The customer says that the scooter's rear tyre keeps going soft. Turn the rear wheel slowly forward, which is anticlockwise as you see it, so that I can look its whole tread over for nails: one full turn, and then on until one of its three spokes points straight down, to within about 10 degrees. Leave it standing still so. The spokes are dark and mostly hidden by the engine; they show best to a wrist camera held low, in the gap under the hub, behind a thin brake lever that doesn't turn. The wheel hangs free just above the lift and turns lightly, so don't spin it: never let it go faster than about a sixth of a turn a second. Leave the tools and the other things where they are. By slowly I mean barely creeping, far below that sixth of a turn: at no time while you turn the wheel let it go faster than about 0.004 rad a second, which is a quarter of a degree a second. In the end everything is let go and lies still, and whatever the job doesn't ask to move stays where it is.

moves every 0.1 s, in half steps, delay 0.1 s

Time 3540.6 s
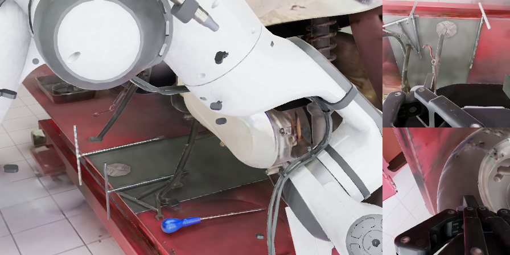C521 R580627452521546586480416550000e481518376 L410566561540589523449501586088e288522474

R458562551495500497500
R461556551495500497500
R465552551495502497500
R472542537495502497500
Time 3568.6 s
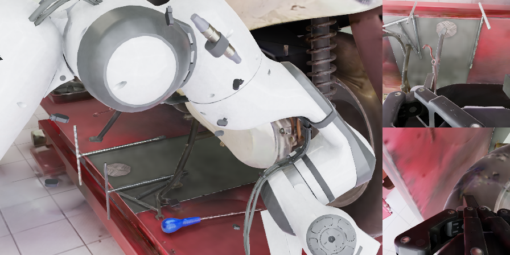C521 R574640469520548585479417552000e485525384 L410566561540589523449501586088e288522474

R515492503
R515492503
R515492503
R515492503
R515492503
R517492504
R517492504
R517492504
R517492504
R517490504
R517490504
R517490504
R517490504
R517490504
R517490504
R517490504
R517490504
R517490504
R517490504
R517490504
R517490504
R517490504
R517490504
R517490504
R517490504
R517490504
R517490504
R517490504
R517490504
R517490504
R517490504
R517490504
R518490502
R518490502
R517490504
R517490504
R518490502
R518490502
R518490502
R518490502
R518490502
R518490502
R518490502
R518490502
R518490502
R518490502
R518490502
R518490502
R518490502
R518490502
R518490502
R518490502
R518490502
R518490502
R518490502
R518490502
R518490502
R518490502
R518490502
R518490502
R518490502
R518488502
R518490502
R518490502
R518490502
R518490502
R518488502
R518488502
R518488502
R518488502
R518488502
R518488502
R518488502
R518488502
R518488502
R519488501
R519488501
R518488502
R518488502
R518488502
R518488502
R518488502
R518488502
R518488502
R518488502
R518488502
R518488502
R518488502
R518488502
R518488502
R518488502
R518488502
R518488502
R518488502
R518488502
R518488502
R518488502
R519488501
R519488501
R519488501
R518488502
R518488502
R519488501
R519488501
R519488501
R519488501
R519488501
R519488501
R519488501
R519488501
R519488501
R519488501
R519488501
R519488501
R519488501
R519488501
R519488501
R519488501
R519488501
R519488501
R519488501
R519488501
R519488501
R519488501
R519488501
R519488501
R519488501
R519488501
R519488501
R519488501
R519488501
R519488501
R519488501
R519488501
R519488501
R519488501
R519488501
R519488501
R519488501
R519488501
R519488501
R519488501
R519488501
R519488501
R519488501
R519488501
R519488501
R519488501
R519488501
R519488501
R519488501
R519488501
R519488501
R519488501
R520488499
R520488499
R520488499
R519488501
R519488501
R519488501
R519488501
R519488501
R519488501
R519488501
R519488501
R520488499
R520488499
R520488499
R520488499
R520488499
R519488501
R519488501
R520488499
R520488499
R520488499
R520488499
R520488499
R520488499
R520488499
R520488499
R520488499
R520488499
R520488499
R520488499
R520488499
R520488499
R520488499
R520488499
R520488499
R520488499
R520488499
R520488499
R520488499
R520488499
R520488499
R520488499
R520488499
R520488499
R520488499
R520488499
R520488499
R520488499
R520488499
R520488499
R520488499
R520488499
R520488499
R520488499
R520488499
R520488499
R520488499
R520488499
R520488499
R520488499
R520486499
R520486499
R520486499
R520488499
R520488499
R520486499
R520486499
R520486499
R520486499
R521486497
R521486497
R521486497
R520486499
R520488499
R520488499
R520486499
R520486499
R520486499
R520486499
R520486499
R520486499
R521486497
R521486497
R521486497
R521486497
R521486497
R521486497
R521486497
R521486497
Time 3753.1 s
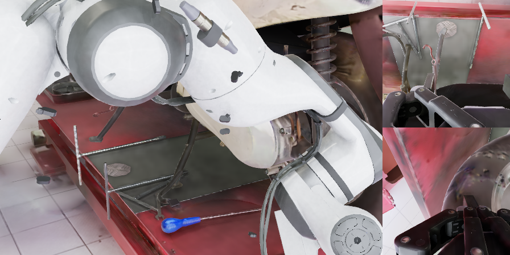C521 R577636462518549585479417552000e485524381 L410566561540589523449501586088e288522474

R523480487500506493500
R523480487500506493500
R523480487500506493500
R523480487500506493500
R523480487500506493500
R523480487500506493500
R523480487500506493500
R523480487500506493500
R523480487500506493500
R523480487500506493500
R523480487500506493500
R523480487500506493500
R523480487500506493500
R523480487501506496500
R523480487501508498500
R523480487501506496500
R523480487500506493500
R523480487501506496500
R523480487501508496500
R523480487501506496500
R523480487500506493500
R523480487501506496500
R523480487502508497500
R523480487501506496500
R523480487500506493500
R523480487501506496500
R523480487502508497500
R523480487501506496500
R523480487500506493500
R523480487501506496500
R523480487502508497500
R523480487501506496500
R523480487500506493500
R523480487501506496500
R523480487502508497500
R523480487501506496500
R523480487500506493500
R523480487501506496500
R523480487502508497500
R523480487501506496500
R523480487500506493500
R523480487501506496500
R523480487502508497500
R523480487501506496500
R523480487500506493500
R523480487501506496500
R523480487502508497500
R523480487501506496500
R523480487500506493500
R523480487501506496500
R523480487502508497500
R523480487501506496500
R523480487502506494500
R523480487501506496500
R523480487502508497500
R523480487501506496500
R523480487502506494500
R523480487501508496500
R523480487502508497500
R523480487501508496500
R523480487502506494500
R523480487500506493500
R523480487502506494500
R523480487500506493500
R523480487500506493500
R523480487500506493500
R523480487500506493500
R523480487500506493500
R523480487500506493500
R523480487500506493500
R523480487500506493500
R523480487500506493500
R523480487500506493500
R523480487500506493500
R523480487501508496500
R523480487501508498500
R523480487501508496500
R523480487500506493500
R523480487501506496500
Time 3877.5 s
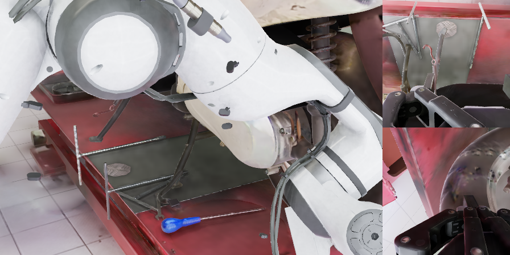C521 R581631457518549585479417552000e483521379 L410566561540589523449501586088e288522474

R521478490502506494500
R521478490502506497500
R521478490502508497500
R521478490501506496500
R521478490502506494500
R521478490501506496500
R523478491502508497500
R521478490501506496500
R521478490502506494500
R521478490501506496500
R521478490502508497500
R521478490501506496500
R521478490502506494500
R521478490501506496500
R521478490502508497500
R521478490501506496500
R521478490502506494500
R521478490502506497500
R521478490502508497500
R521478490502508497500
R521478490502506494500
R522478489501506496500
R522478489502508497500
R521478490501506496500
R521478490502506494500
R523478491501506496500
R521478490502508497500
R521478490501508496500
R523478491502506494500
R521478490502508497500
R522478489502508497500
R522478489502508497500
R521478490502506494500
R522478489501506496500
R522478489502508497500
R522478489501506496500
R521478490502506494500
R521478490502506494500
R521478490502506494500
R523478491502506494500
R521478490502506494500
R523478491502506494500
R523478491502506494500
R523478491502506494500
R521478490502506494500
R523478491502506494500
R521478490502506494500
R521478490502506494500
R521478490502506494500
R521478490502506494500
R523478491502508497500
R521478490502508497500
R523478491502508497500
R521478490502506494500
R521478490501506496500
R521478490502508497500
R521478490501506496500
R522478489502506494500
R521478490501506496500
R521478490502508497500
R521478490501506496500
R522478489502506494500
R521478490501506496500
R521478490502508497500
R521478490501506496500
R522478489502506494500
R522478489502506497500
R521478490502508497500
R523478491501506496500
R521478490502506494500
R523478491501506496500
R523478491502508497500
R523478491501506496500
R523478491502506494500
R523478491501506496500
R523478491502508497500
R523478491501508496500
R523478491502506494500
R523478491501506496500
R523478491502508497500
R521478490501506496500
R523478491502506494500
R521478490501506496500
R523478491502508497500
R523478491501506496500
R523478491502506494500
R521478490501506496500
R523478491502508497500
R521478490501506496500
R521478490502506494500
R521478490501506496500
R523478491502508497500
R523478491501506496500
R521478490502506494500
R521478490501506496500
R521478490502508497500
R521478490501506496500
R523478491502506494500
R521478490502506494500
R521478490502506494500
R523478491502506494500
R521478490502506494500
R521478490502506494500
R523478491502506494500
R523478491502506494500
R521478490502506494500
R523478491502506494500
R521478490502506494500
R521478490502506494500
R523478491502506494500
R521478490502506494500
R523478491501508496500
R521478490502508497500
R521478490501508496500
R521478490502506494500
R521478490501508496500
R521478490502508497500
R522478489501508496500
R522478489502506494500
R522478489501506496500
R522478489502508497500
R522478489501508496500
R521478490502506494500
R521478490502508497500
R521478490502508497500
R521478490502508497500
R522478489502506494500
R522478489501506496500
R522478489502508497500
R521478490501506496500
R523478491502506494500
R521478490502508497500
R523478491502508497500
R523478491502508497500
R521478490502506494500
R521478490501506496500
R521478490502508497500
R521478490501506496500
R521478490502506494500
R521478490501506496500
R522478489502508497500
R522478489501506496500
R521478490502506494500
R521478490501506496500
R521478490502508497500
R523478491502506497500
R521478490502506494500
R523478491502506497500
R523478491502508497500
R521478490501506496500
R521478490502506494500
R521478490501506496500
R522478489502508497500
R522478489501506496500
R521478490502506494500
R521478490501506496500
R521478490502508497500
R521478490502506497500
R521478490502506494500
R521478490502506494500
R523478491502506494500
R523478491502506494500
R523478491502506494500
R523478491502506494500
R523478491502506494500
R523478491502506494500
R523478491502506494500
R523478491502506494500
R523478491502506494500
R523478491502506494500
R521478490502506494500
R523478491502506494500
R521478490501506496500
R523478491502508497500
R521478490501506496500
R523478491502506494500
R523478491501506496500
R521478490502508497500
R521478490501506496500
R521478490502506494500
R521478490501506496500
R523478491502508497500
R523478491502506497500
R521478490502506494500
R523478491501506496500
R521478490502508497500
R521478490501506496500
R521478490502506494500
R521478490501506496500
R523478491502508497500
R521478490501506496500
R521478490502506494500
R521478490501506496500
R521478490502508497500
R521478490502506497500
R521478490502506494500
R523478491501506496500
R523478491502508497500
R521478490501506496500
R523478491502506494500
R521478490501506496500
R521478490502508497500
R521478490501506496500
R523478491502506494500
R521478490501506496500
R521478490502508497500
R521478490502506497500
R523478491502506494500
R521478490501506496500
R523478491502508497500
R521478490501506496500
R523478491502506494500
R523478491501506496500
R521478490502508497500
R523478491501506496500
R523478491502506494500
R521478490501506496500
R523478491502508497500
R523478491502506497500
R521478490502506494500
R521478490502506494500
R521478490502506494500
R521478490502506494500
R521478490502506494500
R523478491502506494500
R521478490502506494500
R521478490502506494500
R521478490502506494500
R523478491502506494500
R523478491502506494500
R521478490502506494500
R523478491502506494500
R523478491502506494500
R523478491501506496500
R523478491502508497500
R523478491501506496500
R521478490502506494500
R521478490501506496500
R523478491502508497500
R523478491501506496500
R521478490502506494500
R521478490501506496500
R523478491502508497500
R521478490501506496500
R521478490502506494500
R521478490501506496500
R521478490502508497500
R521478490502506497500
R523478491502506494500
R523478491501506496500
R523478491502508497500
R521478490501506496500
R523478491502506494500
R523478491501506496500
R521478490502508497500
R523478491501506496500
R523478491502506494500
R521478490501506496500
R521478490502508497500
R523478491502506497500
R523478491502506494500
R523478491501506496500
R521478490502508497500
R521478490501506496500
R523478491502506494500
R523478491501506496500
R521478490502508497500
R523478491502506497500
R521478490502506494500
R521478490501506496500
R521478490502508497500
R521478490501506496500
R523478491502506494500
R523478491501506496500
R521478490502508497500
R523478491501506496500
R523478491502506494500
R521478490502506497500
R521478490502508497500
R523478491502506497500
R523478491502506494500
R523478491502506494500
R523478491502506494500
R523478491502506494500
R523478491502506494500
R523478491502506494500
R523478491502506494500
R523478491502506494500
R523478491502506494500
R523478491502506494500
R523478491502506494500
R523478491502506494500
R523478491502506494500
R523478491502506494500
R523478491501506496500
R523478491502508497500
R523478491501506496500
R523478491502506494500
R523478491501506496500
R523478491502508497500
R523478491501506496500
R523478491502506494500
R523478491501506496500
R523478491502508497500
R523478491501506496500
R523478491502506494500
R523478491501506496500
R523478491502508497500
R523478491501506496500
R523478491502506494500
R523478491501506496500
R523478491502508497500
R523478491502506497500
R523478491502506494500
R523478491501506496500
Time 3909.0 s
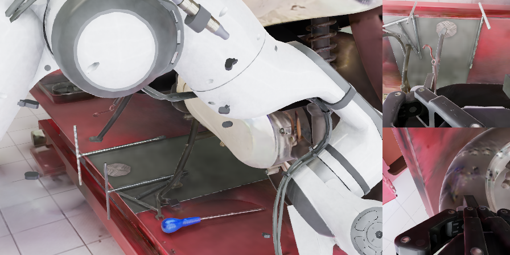C521 R581629455518549585479417552000e483521378 L410566561540589523449501586088e288522474

R523478491502508497500
R523478491501506496500
R523478491502506494500
R523478491501506496500
R523478491502508497500
R523478491501506496500
R523478491502506494500
R523478491501506496500
R523478491502508497500
R523478491501506496500
R523478491502506494500
R523478491501506496500
R523478491502508497500
R523478491501506496500
R523478491502506494500
R523478491501506496500
R523478491502508497500
R523478491502506497500
R523478491502506494500
R523478491501506496500
R523478491502508497500
R523478491501506496500
R523478491502506494500
R521478490501506496500
R523478491502508497500
R523478491501506496500
R523478491502506494500
R523478491502506494500
R523478491502506494500
R523478491502506494500
R523478491502506494500
R523478491502506494500
R523478491502506494500
R523478491502506494500
R523478491502506494500
R523478491502506494500
R523478491502506494500
R523478491502506494500
R523478491502506494500
R523478491502506494500
R523478491501506496500
R523478491502508497500
R523478491501506496500
R523478491502506494500
R523478491502506494500
R523478491502508497500
R523478491502506494500
R523478491502506494500
R523478491502506494500
R523478491502508497500
R523478491502506494500
R523478491502506494500
R523478491502506494500
R523478491502508497500
R523478491502506494500
R523478491502506494500
R523478491502506494500
R521478490502508497500
R523478491502506494500
R523478491502506494500
R523478491502506494500
R524478490502508497500
R521478490502506494500
R523478491502506494500
R522478489502506494500
R522478489502508497500
R522476489502506494500
R523478491502506494500
R521478490502506494500
R521478490502508497500
R523478491501506496500
R521478490502506494500
R523478491501506496500
R521478490502508497500
R521478490501506496500
R521478490502506494500
R523478491501506496500
R523478491502508497500
R523478491501506496500
R523478491502506494500
R523478491502506494500
R523478491502508497500
R523478491501506496500
R523478491502506494500
R523478491502506494500
R523478491502508497500
R523478491502506494500
R523478491502506494500
R523478491502506494500
R523478491502506494500
R523478491502506494500
R523478491502506494500
R523478491502506494500
R523478491502506494500
R523478491502506494500
R523478491502506494500
R523478491502506494500
R523478491502506494500
R523478491502506494500
R523478491502506494500
R523478491502506494500
R523478491502506494500
R523478491502508497500
R523478491502506494500
R523476491502506494500
R523476491502506494500
R521476490502508497500
R522476489502506494500
R522476489502506494500
R522476489502506494500
R523478491502508497500
R523478491501506496500
R523478491502506494500
R523478491501506496500
R523478491502508497500
R523478491501506496500
R523478491502506494500
R523478491501506496500
R523478491502508497500
R523478491501506496500
R523478491502506494500
R523478491501506496500
R523478491502508497500
R523478491501506496500
R523478491502506494500
R523478491501506496500
R523478491502508497500
R523478491501506496500
R523478491502506494500
R523478491502506494500
R523478491502508497500
R523478491501506496500
R523478491502506494500
R523478491502506494500
R523478491502508497500
R523478491502506494500
R523478491502506494500
R523478491502506494500
R523478491502508497500
R523478491502506494500
R523478491502506494500
R523478491502506494500
R523478491502508497500
R523478491502506494500
R523478491502506494500
R523478491502506494500
R523478491502508497500
R523478491502506494500
R523478491502506494500
R523478491502506494500
R523478491502506494500
R523478491502506494500
R523478491502506494500
R523478491502506494500
R523478491502506494500
R523478491502506494500
R523478491502506494500
R523478491502506494500
R523478491502506494500
R523478491502506494500
R523478491502506494500
R523478491502506494500
R523478491502506494500
R523478491502508497500
R523478491502506494500
R523478491502506494500
R523478491502506494500
R523478491502508497500
R523476491502506494500
R523476491502506494500
R521476490502506494500
R523476491502508497500
R522476489502506494500
R522476489502506494500
R522476489502506494500
R521478490502508497500
R523478491501506496500
R523478491502506494500
R523478491501506496500
R523478491502508497500
R523478491501506496500
R523478491502506494500
R523478491501506496500
R523478491502508497500
R523478491501506496500
R523478491502506494500
R523478491502506494500
R523478491502508497500
R523478491501506496500
R523478491502506494500
R523478491502506494500
R523478491502508497500
R523478491502506494500
R523478491502506494500
R523478491502506494500
R523478491502508497500
R523478491502506494500
R523478491502506494500
R523478491502506494500
R523478491502508497500
R523478491502506494500
R523478491502506494500
R523478491502506494500
R523478491502508497500
R523476491502506494500
R523476491502506494500
R523476491502506494500
R523476491502508497500
R521476490502506494500
R521476490502506494500
R521476490502506494500
R521476490502506494500
R523476491502506494500
R521476490502506494500
R523476491502506494500
R523476491502506494500
R523476491502506494500
R523476491502506494500
R523476491502506494500
R523476491502506494500
R523476491502506494500
R523476491502506494500
R523476491502506494500
R523476491502506494500
R523476491502508497500
R523476491502506494500
R521476490502506494500
R521476490502506494500
R523476491502508497500
R523476491502506494500
R524476490502506494500
R524476490502506494500
R523476491502508497500
R523476491502506494500
R523476491502506494500
R523476491502506494500
R523476491502508497500
R523476491502506494500
R521476490502506494500
R521476490502506494500
R521476490502508497500
R523476491502506494500
R523476491502506494500
R521476490502506494500
R522476489502508497500
R522476489502506494500
R521476490502506494500
R523476491502506494500
R523478491502508497500
R523478491502506494500
R523478491500506493500
R523478491502506494500
R523478491502508497500
R523476491502506494500
R523476491500506493500
R523476491502506494500
R523476491502508497500
R523478491502506494500
R523478491500506493500
R523478491502506494500
R523478491502508497500
R523476491502506494500
R523476491500506493500
R523476491502506494500
R523476491502508497500
R523478491502506494500
R523476491502506494500
R523476491502506494500
R523478491502508497500
R523476491502506494500
R523476491500506493500
R523476491500506493500
R523476491500506493500
R523478491502506494500
R523478491502506494500
R523478491502506494500
R523478491502506494500
R523478491502506494500
R523478491502506494500
R523478491502506494500
R523478491502506494500
R523478491502506494500
R523478491502506494500
R523478491502506494500
R523478491502506494500
R523478491502508497500
R523478491502506494500
R523478491502506494500
R523478491502506494500
R523478491502508497500
R523478491502506494500
R523478491502506494500
R523478491502506494500
R523478491502508497500
R523478491502506494500
R523478491502506494500
R523478491502506494500
R523478491502508497500
R523478491502506494500
R523476491502506494500
R523478491502506494500
R523478491502508497500
R523476491502506494500
R523476491502506494500
R523476491502506494500
R523476491502508497500
R523476491502506494500
R523476491502506494500
R523476491502506494500
R523476491502508497500
R523476491502506494500
R523476491502506494500
R523476491502506494500
R521476490502508497500
R521476490502506494500
R521476490502506494500
R523476491502506494500
R521476490502508497500
R522476489502506494500
R522476489502506494500
R524476490502506494500
R521476490502508497500
R523476491502506494500
R523478491500506493500
R523478491502506494500
R523478491502508497500
R523476491502506494500
R523476491500506493500
R523476491502506494500
R523478491502508497500
R523478491502506494500
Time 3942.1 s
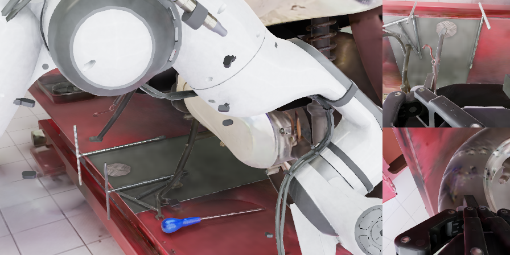C521 R582628454518549585480417552000e483520378 L410566561540589523449501586088e288522474

R523478491502506494500
R523478491502506494500
R523478491502506494500
R523478491502506494500
R523478491502506494500
R523478491502506494500
R523478491502506494500
R523478491502506494500
R523478491502506494500
R523478491502506494500
R523478491502506494500
R523478491502506494500
R523478491502506494500
R523478491502506494500
R523478491502506494500
R523478491502508497500
R523476491502506494500
R523476491502506494500
R523476491502506494500
R523476491502508497500
R523476491502506494500
R523476491502506494500
R523476491502506494500
R523476491502508497500
R523476491502506494500
R523476491500506493500
R523476491502506494500
R523476491502508497500
R523476491502506494500
R523476491502506494500
R523476491502506494500
R523476491502508497500
R523476491502506494500
R523476491502506494500
R523476491502506494500
R523476491502508497500
R523476491502506494500
R523476491500506493500
R523476491502506494500
R523476491502508497500
R523476491502506494500
R523476491502506494500
R523476491502506494500
R523476491502508497500
R523476491502506494500
R523476491502506494500
R523476491502506494500
R523476491502508497500
R523476491502506494500
R523476491500506493500
R521476490502506494500
R523476491502508497500
R523476491502506494500
R523476491502506494500
R523476491502506494500
R523476491502508497500
R523476491502506494500
R523476491502506494500
R523476491502506494500
R523476491502508497500
R523476491502506494500
R521476490500506493500
R523476491500506493500
R523476491500506493500
R523476491502506494500
R523478491502506494500
R523478491502506494500
R523478491502506494500
R523478491502506494500
R523478491502506494500
R523478491502506494500
R523478491502506494500
R523478491502506494500
R523478491502506494500
R523478491502506494500
R523478491502506494500
R523478491502508497500
R523478491502506494500
R523478491502506494500
R523478491502506494500
R523476491502508497500
R523476491502506494500
R523476491502506494500
R523476491502506494500
R523476491502508497500
R523476491502506494500
R523476491502506494500
R523476491502506494500
R523476491502508497500
R523476491502506494500
R523476491502506494500
R523476491502506494500
R523476491502508497500
R523476491502506494500
R523476491502506494500
R523476491502506494500
R523476491502508497500
R523476491502506494500
R523476491502506494500
R523476491502506494500
R521476490502508497500
R523476491502506494500
R523476491502506494500
R523476491502506494500
R523476491502508497500
R523476491502506494500
R523476491502506494500
R521476490502506494500
R522476489502506497500
R522476489502506494500
R523476491502506494500
R523476491502506494500
R523478491502508497500
R523478491502506494500
R523478491500506493500
R523478491502506494500
R523478491502508497500
R523476491502506494500
R523476491500506493500
R523476491502506494500
R523476491502508497500
R523478491502506494500
R523478491500506493500
R523478491500506493500
R523478491500506493500
R523478491500506493500
R523478491502506494500
R523478491502506494500
R523478491502506494500
R523478491502506494500
R523478491502506494500
R523478491502506494500
R523478491502506494500
R523478491502506494500
R523478491502506494500
R523478491502506494500
R523478491502506494500
R523478491502508497500
R523478491502506494500
R523478491502506494500
R523478491502506494500
R523478491502508497500
R523478491502506494500
R523478491502506494500
R523478491502506494500
R523478491502508497500
R523478491502506494500
R523478491502506494500
R523476491502506494500
R523476491502508497500
R523476491502506494500
R523476491502506494500
R523476491502506494500
R523476491502508497500
R523476491502506494500
R523476491500506493500
R523476491502506494500
R523476491502508497500
R523478491502506494500
R523478491502506494500
R523476491502506494500
R523476491502508497500
R523476491502506494500
R523476491502506494500
R523476491502506494500
R523476491502508497500
R523476491502506494500
R523476491500506493500
R523476491502506494500
R523476491502508497500
R523476491502506494500
R523476491502506494500
R523476491502506494500
R523476491502508497500
R523476491502506494500
R523476491502506494500
R523476491502506494500
R523476491502506497500
R523476491502506494500
R523476491500506493500
R523478491502506494500
R523478491502508497500
R523478491502506494500
R523478491502506494500
R523478491502506494500
R523478491502506494500
R523478491502506494500
R523478491502506494500
R523478491502506494500
R523478491502506494500
R523478491502506494500
R523478491502506494500
R523478491502506494500
R523478491502506494500
R523478491502506494500
R523478491502506494500
R523478491502506494500
R523478491502506494500
R523478491502508497500
R523478491502506494500
R523478491502506494500
R523478491502506494500
R523476491502508497500
R523476491502506494500
R523476491502506494500
R523476491502506494500
R523476491502506497500
R523476491502506494500
R523476491500506493500
R523478491502506494500
R523478491502508497500
R523478491502506494500
R523478491502506494500
R523478491502506494500
R523478491502508497500
R523478491502506494500
R523478491502506494500
R523478491502506494500
R523478491502508497500
R523478491502506494500
R523478491502506494500
R523476491502506494500
R523476491502508497500
R523476491502506494500
R523476491502506494500
R523476491502506494500
R523476491502506497500
R523476491502506494500
R523476491500506493500
R523478491502506494500
R523478491502508497500
R523478491502506494500
R523478491502506494500
R523478491502506494500
R523478491502508497500
R523478491502506494500
R523478491502506494500
R523478491502506494500
R523478491502508497500
R523478491502506494500
R523478491502506494500
R523476491502506494500
R523476491502506497500
R523476491502506494500
R523476491500506493500
R523478491500506493500
R522478493502506494500
R522478493502506494500
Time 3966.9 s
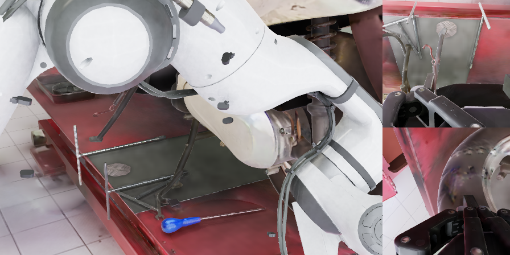C521 R583626453518549585480417552000e482520377 L410566561540589523449501586088e288522474

R522478493502506494500
R522478493502506494500
R522478493502506494500
R522478493502506494500
R522478493502506494500
R522478493502506494500
R522478493502506494500
R522478493502506494500
R522478493502506494500
R522478493502506494500
R522478493502506494500
R522478493502508497500
R522478493502506494500
R522478493502506494500
R522478493502506494500
R522478493502508497500
R522478493502506494500
R522478493502506494500
R522478493502506494500
R522478493502508497500
R522478493502506494500
R522478493502506494500
R523478491502506494500
R523476491502508497500
R523478491502506494500
R523478491502506494500
R523476491502506494500
R523476491502508497500
R523476491502506494500
R523476491502506494500
R523476491502506494500
R523476491502508497500
R523476491502506494500
R523476491502506494500
R523476491502506494500
R523476491502506497500
R523476491502506494500
R523476491500506493500
R523476491502506494500
R522478493502508497500
R522478493502506494500
R522478493502506494500
R522478493502506494500
R522478493502508497500
R522478493502506494500
R522478493502506494500
R522478493502506494500
R522476493502508497500
R523476491502506494500
R523478491502506494500
R523476491502506494500
R523476491502506497500
R523476491502506494500
R523476491502506494500
R522478493502506494500
R522478493502508497500
R522478493502506494500
R522478493502506494500
R522478493500506493500
R522478493500506493500
R522478493502506494500
R522478493502506494500
R522478493502506494500
R522478493502506494500
R522478493502506494500
R522478493502506494500
R522478493502506494500
R522478493502506494500
R522478493502506494500
R522478493502506494500
R522478493502506494500
R522478493502506494500
R522478493502508497500
R522478493502506494500
R522478493500506493500
R522478493502506494500
R522476493502508497500
R523476491502506494500
R523476491500506493500
R523476491502506494500
R523476491502508497500
R522478493502506494500
R522478493502506494500
R522478493502506494500
R522478493502508497500
R522478493502506494500
R522478493502506494500
R522478493502506494500
R522476493502508497500
R522476493502506494500
R522476493502506494500
R522476493502506494500
R522476493502506497500
R523476491502506494500
R523476491500506493500
R523476491502506494500
R522476493502506497500
R522478493502506494500
R522478493502506494500
R522478493502506494500
R522478493502508497500
R522478493502506494500
R522478493502506494500
R522478493502506494500
R522478493502508497500
R522476493502506494500
R522476493502506494500
R522476493502506494500
R522476493502508497500
R523476491502506494500
R523476491502506494500
R523476491502506494500
R523476491502506497500
R523476491502506494500
R523476491502506494500
R522478493502506494500
R522478493502508497500
R522478493502506494500
R522478493502506494500
R522478493502506494500
R522478493502506494500
R522478493502506494500
R522478493502506494500
R522478493502506494500
R522478493502506494500
R522478493502506494500
R522478493502506494500
R522478493502506494500
R522478493502506494500
R522478493502506494500
R522478493502506494500
R522478493502506494500
R522478493502506494500
R522476493502508497500
R522476493502506494500
R522476493502506494500
R522476493502506494500
R522476493502506497500
R522476493502506494500
R523476491502506494500
R522476493502506494500
R523476491502506497500
R523476491502506494500
R522476493502506494500
R522478493502506494500
R522478493502506497500
R522478493502506494500
R522478493502506494500
R522476493502506494500
R522476493502506497500
R522476493502506494500
R522476493502506494500
R522476493502506494500
R522476493502506497500
R522476493502506494500
R523476491502506494500
R523476491502506494500
R523476491502506497500
R522476493502506494500
R522476493502506494500
R522478493502506494500
R522476493502506497500
R522476493502506494500
R522476493502506494500
R522476493502506494500
R522476493502506497500
R522476493502506494500
R522476493500506493500
R522476493502506494500
R522476493502506497500
R522476493502506494500
R522476493502506494500
R522476493502506494500
R522476493502508497500
R522476493502506494500
R522476493502506494500
R522476493502506494500
R523476491502506497500
R523476491502506494500
R522476493500506493500
R522476493500506493500
R522478493502506494500
R522478493502506494500
R522478493502506494500
R522478493502506494500
R522478493502506494500
R522478493502506494500
R522478493502506494500
R522478493502506494500
R522478493502506494500
R522478493502506494500
R522478493502506494500
R522478493502506494500
R522478493502506494500
R522478493502508497500
R522478493502506494500
R522478493502506494500
R522478493502506494500
R522478493502508497500
R522478493502506494500
R522478493502506494500
R522476493502506494500
R522476493502508497500
R522476493502506494500
R522476493502506494500
R522476493502506494500
R522476493502508497500
R522476493502506494500
R522476493502506494500
R522476493502506494500
R522476493502506497500
R522476493502506494500
R522476493502506494500
R522476493502506494500
R522476493502506497500
R522476493502506494500
R522476493502506494500
R522476493502506494500
R522476493502506497500
R522476493502506494500
R522476493502506494500
R522476493502506494500
R522476493502506497500
R523476491502506494500
R523476491503506492500
R523476491502506494500
R522476493502506497500
R522476493502506494500
R522476493502506494500
R522476493502506494500
R522476493502506497500
R522476493502506494500
R522476493502506494500
R522476493502506494500
R522476493502506497500
R522476493502506494500
R522476493502506494500
R522476493502506494500
R522476493502506497500
R522476493502506494500
R522476493502506494500
R522476493503506492500
R522476493503506492500
R522476493503506492500
R522476493503506492500
R522476493503506492500
R522476493503506492500
R522476493503506492500
R522476493503506492500
R522476493503506492500
R522476493503506492500
R522476493503506492500
R522476493503506492500
R522476493503506492500
R522476493502506494500
R522476493502506497500
R522476493502506494500
R522476493503506492500
R522476493502506494500
R522476493502506497500
R522476493502506494500
R522476493503506492500
R522476493502506494500
R523476491502506497500
R523476491502506494500
R522476493503506492500
R522476493502506494500
R522476493502506497500
R522476493502506494500
R522476493500506493500
R522476493502506494500
R522476493502506497500
R522476493502506494500
R522476493502506494500
R522476493502506494500
R522476493502506497500
R522476493502506494500
R522476493502506494500
R522476493502506494500
R522476493502506497500
R522476493502506494500
R522476493502506494500
R522476493502506494500
R522476493502506497500
R522476493502506494500
R522476493502506494500
R522476493502506494500
R522476493502506497500
R522476493502506494500
R523476491503506492500
R522476493502506494500
R522476493502506497500
R522476493502506494500
R522476493502506494500
R522476493502506494500
R523476491502506497500
R522476493502506494500
R522476493503506492500
R522476493502506494500
R522476493502506497500
R522476493502506494500
R522476493502506494500
R522476493502506494500
R522476493502506494500
R522476493502506494500
R522476493502506494500
R522476493502506494500
R522476493502506494500
R522476493502506494500
R522476493502506494500
R522476493502506494500
R522476493502506494500
R522476493502506494500
R522476493502506494500
R522476493502506494500
R522476493502506494500
R522476493502506497500
R522476493502506494500
R522476493502506494500
R522476493502506494500
R522476493502506497500
R522476493502506494500
R522476493502506494500
R522476493502506494500
R523476491502506497500
R522476493502506494500
R522476493503506492500
R522476493502506494500
R522476493502506497500
R522476493502506494500
R522476493502506494500
R522476493502506494500
R522476493502506497500
R522476493502506494500
R522476493502506494500
R522476493502506494500
R522476493502506497500
R522476493502506494500
R522476493503506492500
R522476493502506494500
R522476493502506497500
R522476493502506494500
R522476493503506492500
R522476493502506494500
R522476493502506497500
R522476493502506494500
R523476491503506492500
R523476491502506494500
R523476491502506497500
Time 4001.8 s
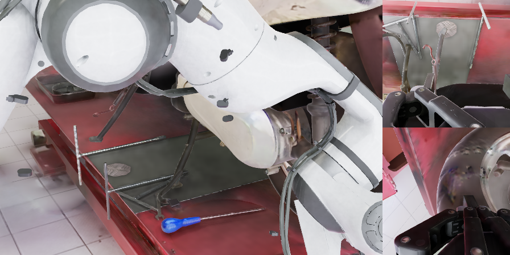C521 R583625452518549585480417552000e482519377 L410566561540589523449501586088e288522474

R522476493502506494500
R522476493502506494500
R522476493502506494500
R522476493502506497500
R522476493502506494500
R522476493502506494500
R522476493502506494500
R522476493502506497500
R522476493502506494500
R522476493502506494500
R522476493502506494500
R522476493502506497500
R522476493502506494500
R522476493502506494500
R522476493502506494500
R522476493502506494500
R522476493502506494500
R522476493502506494500
R522476493502506494500
R522476493502506494500
R522476493502506494500
R522476493502506494500
R522476493502506494500
R522476493502506494500
R522476493502506494500
R522476493502506494500
R522476493502506494500
R522476493502506494500
R522476493502506497500
R522476493502506494500
R522476493502506494500
R522476493502506494500
R522476493502506497500
R522476493502506494500
R522476493502506494500
R522476493502506494500
R522476493502506497500
R522476493502506494500
R522476493502506494500
R522476493502506494500
R522476493502506497500
R522476493502506494500
R522476493502506494500
R522476493502506494500
R522476493502506497500
R522476493502506494500
R523476491503506492500
R522476493502506494500
R522476493502506497500
R522476493502506494500
R522476493502506494500
R522476493502506494500
R522476493502506497500
R522476493502506494500
R522476493503506492500
R522476493502506494500
R522476493502506497500
R522476493502506494500
R523476491503506492500
R522476493502506494500
R522476493502506497500
R522476493502506494500
R522476493503506492500
R522476493502506494500
R523476491502506497500
R522476493502506494500
R522476493503506492500
R522476493502506494500
R522476493502506497500
R522476493502506494500
R522476493502506494500
R522476493502506494500
R522476493502506497500
R522476493502506494500
R522476493502506494500
R522476493503506492500
R522476493502506494500
R522476493502506494500
R522476493502506494500
R522476493502506494500
R522476493503506492500
R522476493502506494500
R522476493502506494500
R522476493502506494500
R522476493502506494500
R522476493502506494500
R522476493502506494500
R522476493502506494500
R522476493502506494500
R522476493502506497500
R522476493502506494500
R522476493502506494500
R522476493502506494500
R522476493502506497500
R522476493502506494500
R522476493503506492500
R522476493502506494500
R522476493502506497500
R522476493502506494500
R522476493503506492500
R522476493502506494500
R522476493502506497500
R522476493502506494500
R522476493503506492500
R522476493502506494500
R522476493502506497500
R522474493502506494500
R522474493503506492500
R522476493502506494500
R522476493502506497500
R522476493502506494500
R522476493502506494500
R522476493502506494500
R522476493502506497500
R522476493502506494500
R522476493503506492500
R522476493502506494500
R522476493502506497500
R522476493502506494500
R522476493503506492500
R522476493502506494500
R522476493502506497500
R522476493502506494500
R522476493503506492500
R522476493502506494500
R522476493502506497500
R522476493502506494500
R522476493503506492500
R522476493502506494500
R522474493502506497500
R522474493502506494500
R522476493503506492500
R522476493502506494500
R522476493502508497500
R522476493502506494500
R522476493503506492500
R522476493503506492500
R522476493503506492500
R522476493503506492500
R522476493503506492500
R522476493503506492500
R522476493503506492500
R522476493503506492500
R522476493503506492500
R522476493503506492500
R522476493503506492500
R522476493503506492500
R522476493503506492500
R522476493503506492500
R522476493502506494500
R522476493502508497500
R522476493502506494500
R522476493503506492500
R522476493502506494500
R522476493502506497500
R522476493502506494500
R522476493503506492500
R522476493502506494500
R522476493502506497500
R522476493502506494500
R522476493503506492500
R522476493502506494500
R522476493502506497500
R522476493502506494500
R522476493503506492500
R522476493502506494500
R522476493503506495500
R522476493502506494500
R522476493503506492500
R522476493502506494500
R522476493502506497500
R522476493502506494500
R522476493503506492500
R522476493502506494500
R522476493502506497500
R522476493502506494500
R522476493503506492500
R522476493502506494500
R522476493502506497500
R522476493502506494500
R522476493503506492500
R522476493502506494500
R522476493502506497500
R522476493502506494500
R522476493503506492500
R522476493502506494500
R522476493502506497500
R522476493502506494500
R522476493503506492500
R522476493502506494500
R522476493502506497500
R522476493502506494500
R522476493503506492500
R522476493502506494500
R522476493502506497500
R522476493502506494500
R522476493503506492500
R522476493503506492500
R522476493503506492500
R522476493503506492500
R522476493503506492500
R522476493503506492500
R522476493503506492500
R522476493503506492500
R522476493503506492500
R522476493503506492500
R522476493503506492500
R522476493503506492500
R522476493503506492500
R522476493503506492500
R522476493502506494500
R522476493502506497500
R522476493502506494500
R522476493503506492500
R522476493502506494500
R522476493502506497500
R522476493502506494500
R522476493503506492500
R522476493502506494500
R522476493503506495500
R522476493502506494500
R522476493503506492500
R522476493502506494500
R522476493502506497500
R522476493502506494500
R522476493503506492500
R522476493502506494500
R522476493502506497500
R522476493502506494500
R522476493503506492500
R522476493502506494500
R522476493502506497500
R522476493502506494500
R522476493503506492500
R522476493502506494500
R522476493502506497500
R522476493502506494500
R522476493503506492500
R522476493502506494500
R522476493502506497500
R522476493502506494500
R522476493503506492500
R522476493502506494500
R522476493502506497500
R522476493502506494500
R522476493503506492500
R522476493502506494500
R522476493502506497500
R522476493502506494500
R522476493503506492500
R522476493502506494500
R522476493502506497500
R522476493502506494500
R522476493503506492500
R522476493502506494500
R522476493502506497500
R522476493502506494500
R522476493503506492500
R522476493503506492500
R522476493503506492500
R522476493503506492500
R522476493503506492500
R522476493503506492500
R522476493503506492500
R522476493503506492500
R522476493503506492500
R522476493503506492500
R522476493503506492500
R522476493503506492500
R522476493503506492500
R522476493503506492500
R522476493502506494500
R522476493502506497500
R522476493502506494500
R522476493503506492500
R522476493502506494500
R522476493502506497500
R522476493502506494500
R522476493503506492500
R522476493502506494500
R522476493502508497500
R522476493502506494500
R522476493503506492500
R522476493502506494500
R522476493503506495500
R522476493502506494500
R522476493503506492500
R522476493502506494500
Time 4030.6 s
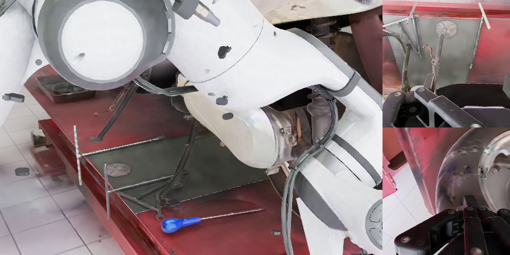C521 R584623451518549585480417552000e481519376 L410566561540589523449501586088e288522474

R522476493502506497500
R522476493502506494500
R522476493503506492500
R522476493502506494500
R522476493502506497500
R522476493502506494500
R522476493503506492500
R522476493502506494500
R522476493502506497500
R522476493502506494500
R522476493503506492500
R522476493502506494500
R522476493502506497500
R522476493502506494500
R522476493503506492500
R522476493502506494500
R522476493502506497500
R522476493502506494500
R522476493503506492500
R522476493502506494500
R522476493502506497500
R522476493502506494500
R522476493503506492500
R522476493502506494500
R522476493502506497500
R522476493502506494500
R522476493503506492500
R522476493502506494500
R522476493502506497500
R522476493502506494500
R522476493503506492500
R522476493503506492500
R522476493503506492500
R522476493503506492500
R522476493503506492500
R522476493503506492500
R522476493503506492500
R522476493503506492500
R522476493503506492500
R522476493503506492500
R521476495503506492500
R522476493503506492500
R521476495503506492500
R521476495503506492500
R522476493502506494500
R521476495502506497500
R522476493502506494500
R522476493503506492500
R522476493502506494500
R522476493502506497500
R522476493502506494500
R522476493503506492500
R522476493502506494500
R522476493502506497500
R522476493502506494500
R522476493503506492500
R521476495502506494500
R521476495502506497500
R522476493502506494500
R522476493503506492500
R522476493502506494500
R522476493502506497500
R522476493502506494500
R522476493503506492500
R522476493502506494500
R522476493502506497500
R522476493502506494500
R522476493503506492500
R521476495502506494500
R521476495502506497500
R522476493502506494500
R522476493503506492500
R522476493502506494500
R522476493503506495500
R522476493502506494500
R522476493503506492500
R521476495502506494500
R522476493502506497500
R522476493502506494500
R521476495503506492500
R521476495502506494500
R521476495502506497500
R521476495502506494500
R522476493503506492500
R522476493502506494500
R522476493502506497500
R522476493502506494500
R522476493503506492500
R521476495502506494500
R521476495502506497500
R521476495502506494500
R522476493503506492500
R522476493503506492500
R522476493503506492500
R522476493503506492500
R522476493503506492500
R521476495503506492500
R521476495503506492500
R521476495503506492500
R522476493503506492500
R521476495503506492500
R521476495503506492500
R521476495503506492500
R521476495503506492500
R521476495503506492500
R521476495502506494500
R521476495502506497500
R522476493502506494500
R522476493503506492500
R522476493502506494500
R522476493502506497500
R522476493502506494500
R522476493503506492500
R521476495502506494500
R522476493502506497500
R522476493502506494500
R522476493503506492500
R521476495502506494500
R521476495502506497500
R522476493502506494500
R522476493503506492500
R522476493502506494500
R522476493502506497500
R522476493502506494500
R522476493503506492500
R521476495502506494500
R522476493502506497500
R522476493502506494500
R522476493503506492500
R521476495502506494500
R521476495502506497500
R522476493502506494500
R522476493503506492500
R522476493502506494500
R522476493503506495500
R522476493502506494500
R521476495503506492500
R521476495502506494500
R521476495502506497500
R521476495502506494500
R521476495503506492500
R521476495502506494500
R521476495502506497500
R521476495502506494500
R521476495503506492500
R521476495502506494500
R522476493502506497500
R522476493502506494500
R522476493503506492500
R521476495502506494500
R521476495502506497500
R522476493502506494500
R522476493503506492500
R522476493503506492500
R522476493503506492500
R521476495503506492500
R521476495503506492500
R522476493503506492500
R522476493503506492500
R521476495503506492500
R521476495503506492500
R521476495503506492500
R521476495503506492500
R521476495503506492500
R521476495503506492500
R521476495503506492500
R521476495502506494500
R521476495502506497500
R522476493502506494500
R522476493503506492500
R522476493502506494500
R522476493502506497500
R522476493502506494500
R522476493503506492500
R521476495502506494500
R521476495502506497500
R521476495502506494500
R522476493503506492500
R522476493502506494500
R522476493503506495500
R521476495502506494500
R521476495503506492500
R521476495502506494500
R521476495502506497500
R521476495502506494500
R521476495501506491500
R521476495502506494500
R521476495502506497500
R522476493502506494500
R522476493501506491500
R522476493502506494500
R522476493502506497500
R522474493502506494500
R521474495501506491500
R521476495502506494500
R521476495502506497500
R521476495502506494500
R521476495503506492500
R521476495502506494500
R521476495502506497500
R521476495502506494500
R521476495503506492500
R521476495502506494500
R521476495502506497500
R521476495502506494500
R521476495503506492500
R521476495502506494500
R521476495502506497500
R521476495502506494500
R521476495501506491500
R521476495502506494500
R521476495503506495500
R521474495502506494500
R521474495501506491500
R521474495501504491500
R521476495501504491500
R521476495503506492500
R521476495503506492500
R521476495503506492500
R521476495502506494500
R521476495502506494500
R521476495502506494500
R521476495502506494500
R521476495502506494500
R521476495502506494500
R521476495502506494500
R521476495503506492500
R521476495502506494500
R521476495502506497500
R521476495502506494500
R521476495503506492500
R521476495502506494500
R521476495502506497500
R521476495502506494500
R521476495503506492500
R521476495502506494500
R521476495502506497500
R521476495502506494500
R521476495503506492500
R521476495502506494500
R521476495502506497500
R521476495502506494500
R521476495503506492500
R521476495502506494500
R521476495502506497500
R521476495502506494500
R521476495503506492500
R521476495502506494500
R521476495502506497500
R521474495502506494500
R521474495503506492500
R521474495502506494500
R521474495502506497500
R521476495502506494500
R521476495503506492500
R521476495502506494500
R521476495502506497500
R521476495502506494500
R521476495503506492500
R521476495502506494500
R521476495503506495500
R521476495502506494500
R521476495503506492500
R521476495502506494500
R521476495503506495500
R521474495502506494500
R521474495503506492500
R521476495502506494500
R521476495502506497500
R521474495502506494500
R521474495503506492500
R521474495502506494500
R521476495502506497500
R521476495502506494500
R521476495503506492500
R521476495503506492500
R521476495503506492500
R521476495503506492500
R521476495503506492500
R521476495503506492500
R521476495503506492500
R521476495503506492500
R521476495503506492500
R521476495503506492500
R521476495503506492500
R521476495503506492500
R521476495503506492500
R521476495503506492500
R521476495502506494500
R521474495502506497500
R521474495502506494500
R521476495503506492500
R521476495502506494500
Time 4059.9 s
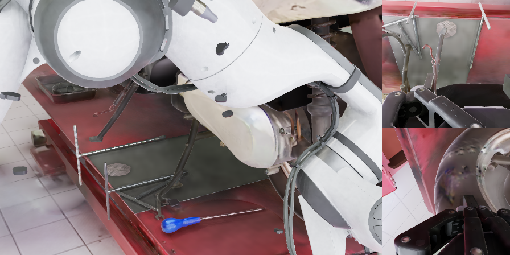C521 R584622450518549585480417552000e481518376 L410566561540589523449501586088e288522474

R521476495502506497500
R521476495502506494500
R521476495503506492500
R521476495502506494500
R521476495503506495500
R521476495502506494500
R521476495503506492500
R521476495502506494500
R521476495503506495500
R521476495502506494500
R521474495503504492500
R521476495502506494500
R521476495502506497500
R521476495502506494500
R521476495503506492500
R521476495502506494500
R521476495502506497500
R521476495502506494500
R521476495503504492500
R521476495502506494500
R521474495502506497500
R521476495502506494500
R521476495503504492500
R521476495502506494500
R521476495502506497500
R521476495502506494500
R521476495503504492500
R521476495502506494500
R521476495502506497500
R521476495502506494500
R521476495503504492500
R521476495502506494500
R521476495502506497500
R521476495502506494500
R521476495503504492500
R521476495502506494500
R521476495502506497500
R521476495502506494500
R521476495501504491500
R521476495502506494500
R521476495502506497500
R521476495502506494500
R521476495503504492500
R521476495503504492500
R521476495503504492500
R521476495501504491500
R521476495500504493500
R521476495500504493500
R519478496502506494500
R519478496502506494500
R519478496502506494500
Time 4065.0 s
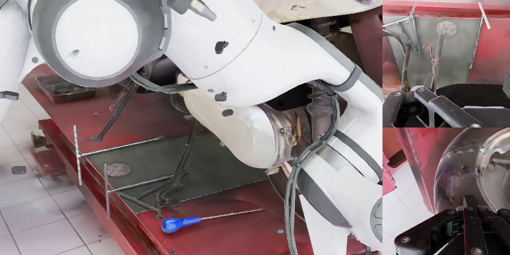C521 R584621450518549585480417552000e481518376 L410566561540589523449501586088e288522474

R519478496502506494500
R519478496502506494500
R519478496502506494500
R519478496502506494500
R519478496502506494500
R519478496502506494500
R519478496502506494500
R519478496502506494500
R519478496502508497500
R519478496502506494500
R519478496502506494500
R519478496502506494500
R519478496502508497500
R519478496502506494500
R519478496502506494500
R519478496502506494500
R519478496502508497500
R519478496502506494500
R519478496502506494500
R519478496502506494500
R519478496502508497500
R519478496502506494500
R519478496502506494500
R519478496502506494500
R519478496502508497500
R519478496502506494500
R519478496502506494500
R519478496502506494500
R519478496502508497500
R519478496502506494500
R519478496502506494500
R519478496502506494500
R519478496502508497500
R519478496502506494500
R519478496502506494500
R519478496502506494500
R519478496502508497500
R519478496502506494500
R519478496502506494500
R519476496502506494500
R519476496502506497500
R519476496502506494500
R519476496502506494500
R519476496502506494500
R519476496502506497500
R519476496502506494500
R519476496502506494500
R519476496502506494500
R519476496502506497500
R519476496502506494500
R519476496502506494500
R519476496502506494500
R519476496502506497500
R519476496502506494500
R521476495503506492500
R521476495503506492500
R521476495503506492500
R519476496503506492500
R519476496503506492500
R521476495503506492500
R521476495503506492500
R521476495503506492500
R519476496503506492500
R521476495503506492500
R521476495503506492500
R519476496503506492500
R519476496503506492500
R521476495503506492500
R521476495502506494500
R521476495502506497500
R521476495502506494500
R521476495503506492500
R521476495502506494500
R521476495502506497500
R521476495502506494500
R521476495503506492500
R521476495502506494500
R521476495502506497500
R521476495502506494500
R521476495503506492500
R521476495502506494500
R521476495502506497500
R521476495502506494500
R521476495503506492500
R521476495502506494500
R521476495502506497500
R521476495502506494500
R521476495503506492500
R521476495502506494500
R521476495503506495500
R521476495502506494500
R521476495503506492500
R521476495502506494500
R521474495503506495500
R521476495502506494500
R521476495503506492500
R521476495502506494500
R521476495502506497500
R521476495502506494500
R521476495503506492500
R521476495502506494500
R521474495502506497500
R521474495502506494500
R521474495503504492500
R521476495502506494500
R519476496502506497500
R519476496502506494500
R519476496503506492500
R519476496502506494500
R519476496502506497500
R519476496502506494500
R519476496503506492500
R519476496502506494500
R519476496502506497500
R519476496502506494500
R521476495503506492500
R521476495503506492500
R521476495503504492500
R521476495503506492500
R519476496503504492500
R519476496503506492500
R519476496503506492500
R519476496503506492500
R519476496503506492500
R519476496503506492500
R519476496503506492500
R519476496503506492500
R519476496503506492500
R519476496503506492500
R519476496502506494500
R519476496502506497500
R519476496502506494500
R521476495503504492500
R521476495502506494500
R521476495502506497500
R519476496502506494500
R519476496501504491500
R519476496502506494500
R519476496502506497500
R519476496502506494500
R521476495501504491500
R521476495502506494500
R521476495502506497500
R519476496502506494500
R519476496503504492500
R519476496502506494500
R519476496502506497500
R521476495502506494500
R521476495501504491500
R521476495502506494500
R521476495502506497500
R519476496502506494500
R519476496503504492500
R519476496502506494500
R521476495502506497500
R521476495502506494500
R521476495501504491500
R521476495502506494500
R519476496503506495500
R519476496502506494500
R519476496503504492500
R519476496502506494500
R521476495502506497500
R521476495502506494500
R519476496503504492500
R521476495502506494500
R521476495503506495500
R521476495502506494500
R521474495503504492500
R521476495502506494500
R521476495502506497500
R519476496502506494500
R519476496501504491500
R519476496502506494500
R519476496502506497500
R519476496502506494500
R521476495501504491500
R519476496501504491500
R519476496501504491500
R519476496503504492500
R519476496503506492500
R519476496503506492500
R519476496503506492500
R519476496503506492500
R519476496503506492500
R519476496503506492500
R519476496503506492500
R519476496503506492500
R519476496503506492500
R519476496503506492500
R519476496502506494500
R519476496502506497500
R519476496502506494500
R519476496503506492500
R519476496502506494500
R519476496502506497500
R519476496502506494500
R519476496503506492500
R519476496502506494500
R519476496502506497500
R519476496502506494500
R521476495503504492500
R521476495502506494500
R519476496502506497500
R519476496502506494500
R519476496501504491500
R519476496502506494500
R519476496502506497500
R519476496502506494500
R521476495501504491500
R521474495502506494500
R521474495502506497500
R519476496502506494500
R519476496503506492500
R519476496502506494500
R519476496502506497500
R519476496502506494500
R519476496503504492500
R519476496502506494500
R519476496503506495500
R519476496502506494500
R519476496503504492500
R519476496502506494500
R519476496503506495500
R519476496502506494500
R519476496503504492500
R519476496502506494500
R519476496503506495500
R519476496502506494500
R519476496503504492500
R519476496502506494500
R519476496502506497500
R519474496502506494500
R519474496503504492500
R519474496502506494500
R519474496503506495500
R519474496502506494500
R519476496503504492500
R519476496503504492500
R519476496503504492500
R519476496503504492500
R519476496503504492500
R519476496503504492500
R519476496503504492500
R519476496503504492500
R519476496503504492500
R519476496502504494500
R519476496500504493500
R519476496502506494500
R519476496502506494500
R519478496502506494500
R519478496502506494500
R519478496502506494500
R519478496502508497500
R519478496502506494500
R519478496502506494500
R519478496502506494500
R519476496502506497500
R519476496502506494500
R519476496502506494500
R519476496502506494500
R519476496502506497500
R519476496502506494500
R519476496502506494500
R519476496502506494500
R519476496502506497500
R519476496502506494500
R519476496502506494500
R519476496502506494500
R519476496502506497500
R519476496502506494500
R519476496502506494500
R519476496502506494500
R519476496502506497500
R519476496502506494500
R519476496502506494500
R519476496502506494500
R519476496502506497500
R519476496502506494500
R519476496503506492500
R519476496502506494500
R519476496502506497500
R519476496502506494500
R519476496503506492500
R519476496502506494500
R519476496502506497500
R519476496502506494500
R519476496503506492500
R519476496502506494500
R519476496502506497500
R519476496502506494500
R519476496503506492500
R519474496502506494500
R519474496502506497500
R519474496502506494500
R519476496503504492500
R519476496502506494500
